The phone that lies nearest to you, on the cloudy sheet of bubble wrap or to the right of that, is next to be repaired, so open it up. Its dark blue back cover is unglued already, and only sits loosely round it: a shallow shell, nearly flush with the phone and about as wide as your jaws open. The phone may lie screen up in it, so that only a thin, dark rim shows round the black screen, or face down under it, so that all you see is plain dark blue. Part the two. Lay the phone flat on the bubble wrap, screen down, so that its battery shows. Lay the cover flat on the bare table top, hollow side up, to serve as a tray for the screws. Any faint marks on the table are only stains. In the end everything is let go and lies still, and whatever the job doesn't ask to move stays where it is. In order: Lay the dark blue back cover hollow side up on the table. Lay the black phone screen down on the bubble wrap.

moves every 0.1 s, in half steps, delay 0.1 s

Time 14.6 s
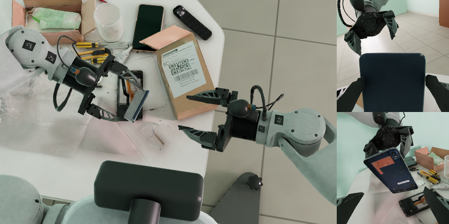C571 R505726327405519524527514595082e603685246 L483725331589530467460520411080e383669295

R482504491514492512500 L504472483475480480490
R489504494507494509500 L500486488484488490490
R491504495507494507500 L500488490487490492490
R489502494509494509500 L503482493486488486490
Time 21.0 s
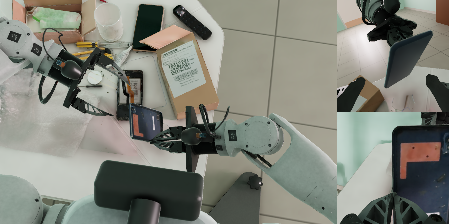C571 R487738311412547504495483598001e599692252 L474726334582543462450524417082e383667296

R497520482507484467500 L502514524525520518500
R498520484507486469500e488510526 L502514524523520519500
R500520484507486469500e484512529 L500516524523518521500
R500518484507486469500 L502516524525518520500
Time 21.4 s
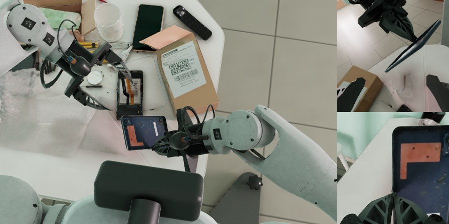C571 R488744309426567499482481596001e597693259 L473730338569561460434528430082e387667302

R498520484507484467500 L501516522525520520500
R498522484505484467500 L503516520523520519500
R500520484505484467500 L503516520523520519500
R502522484507484467500 L503516520523520521500
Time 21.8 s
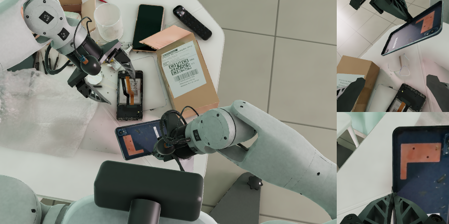C571 R489749306445584496468484593001e592694268 L473735342553577463421528445082e391666306

R500522484507484469500 L503516520523520521500
R500522484507486467500 L503516520523520521500
R502522484507486467500 L501518520523520521500
R502524484505484467500 L503516520525522518500e522478523
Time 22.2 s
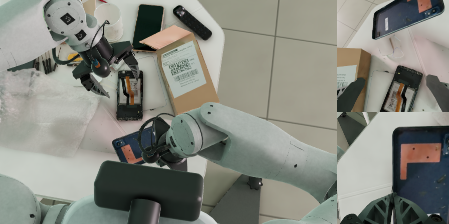C571 R489753304467594497455488589001e585693280 L473739346535589471410523462082e395664311

R504528487505486467500 L503516518523522519500e522476523
R502532490506488471500 L501514520523520521500
R504538489504488475500 L501516520523520521500
R506540489503490477500e457474551 L502522516523520519500
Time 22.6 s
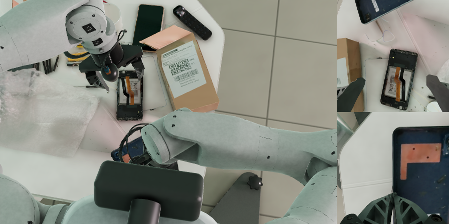C571 R489760302488599499446495584001e576691292 L472743350517597483403513479082e400662315

R506540489503492477500e455470549 L502526516521518519500
R508544497505494483500 L502530516519518517500
R504550497502496490500 L502532514519518517500e527490518
R503534495499498494500 L503520506511510508500e518484513
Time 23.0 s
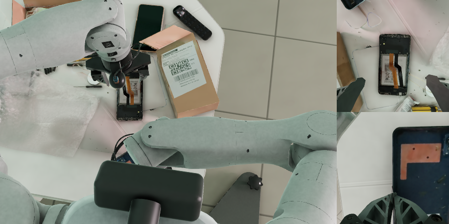C571 R490768301499600501443499582001e569688298 L472749354503600497400502493082e404662318

R503520493 L503520504505504503500
R501512496e497494507 L499526508
R501512494e495492507 L500530502
R502508500 L498526500500500502500
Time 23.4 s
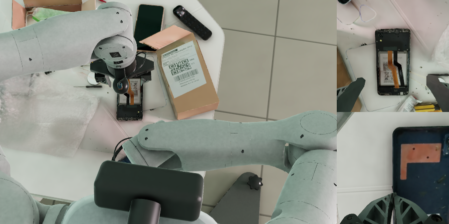C571 R490771301500600500442499582001e568689298 L472754354501600499400501495082e406662319

R502508500 L498520500
R502508498 L500518500
R501506496 L500514502
R501506494 L500514502502500500500
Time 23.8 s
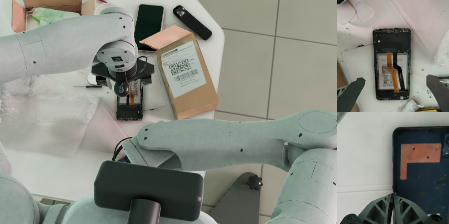C571 R490772301500600501442499582001e567689298 L472757354500600499400500496082e407663320

R501506496 L500514502
R501508496 L500514500
R501506496 L500510500
R501504496 L498504502
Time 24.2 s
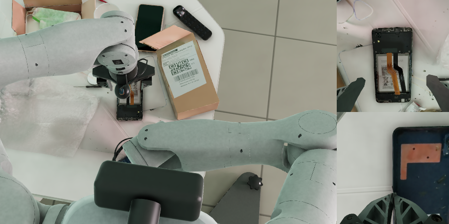C571 R490773301500600501442499582001e567689298 L472759354500600500400500496082e408664320

R501502496
R501502496
R501502496
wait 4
R500502498
R500504500
R500504500
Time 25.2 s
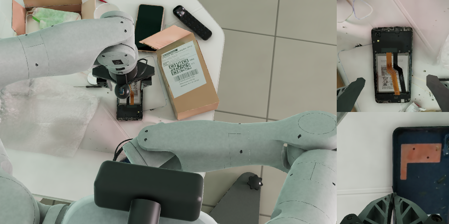C571 R490774300500600500442500581001e567689298 L472759354500600500400500496082e408664320

R500504502
R498506502
R498506502
R498506500
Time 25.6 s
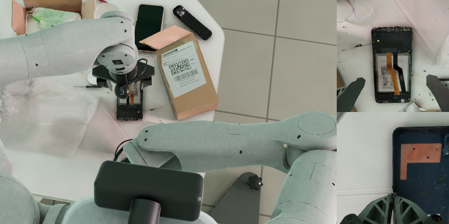C571 R490774300500600500442500582001e567690298 L472759354500600500400500496082e408664320

R500504500
R500504502
R500506502
R500506502
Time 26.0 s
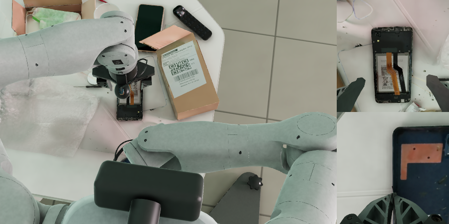C571 R490775300500600500442500581001e567690297 L472759354500600500400500496082e408664320

R500506500
R500500500
hold
R500498500
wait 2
R500500502500500500520
R500500502500500500520
R500500502500500500514
